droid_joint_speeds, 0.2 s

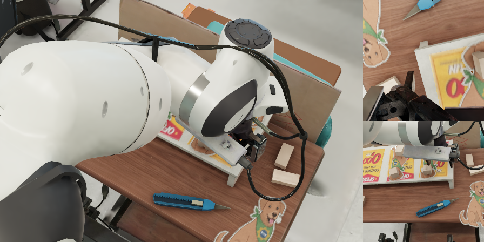R joints -2 20 -6 -118 0 138 1, 583 -85 140, -1 -2 -100, 17 99 -2, 82. Camera 173 -236 962, 43 28 -86, 55 -83 0

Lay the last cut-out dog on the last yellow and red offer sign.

[-0.13, -0.09, -0.04, -0.12, 0.03, 0.01, -0.21, 0.07]
